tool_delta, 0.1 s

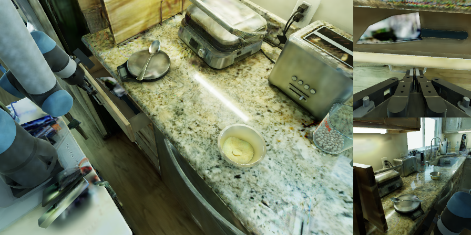R -339 677 575, 21 96 19, 68 0 -74, 1. Camera 620, 0 83 55, 100 0 0

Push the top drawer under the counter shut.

R523501509498511504499
